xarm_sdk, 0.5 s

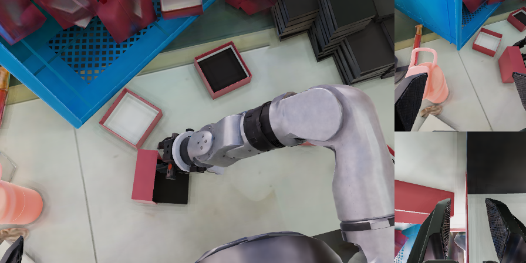R 259 70 39, 20 54 -82, -94 33 -1, 32. L 163 281 265, 76 -30 -58, -35 -94 1, 82. Camera 111 34 714, 26 -6 -96, -23 -97 0
right.set_servo_cartesian([259.3, 69.7, 39.0, -179.5, 35.4, -109.0])
right.set_gripper_position(329)
left.set_servo_cartesian([162.8, 281.1, 264.9, 178.8, -54.7, -19.7])
left.set_gripper_position(850)

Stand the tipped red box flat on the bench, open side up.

right.set_servo_cartesian([261.5, 70.9, 42.6, -179.5, 35.4, -109.1])
right.set_gripper_position(0)
left.set_servo_cartesian([162.9, 281.2, 265.0, 178.9, -54.7, -19.8])
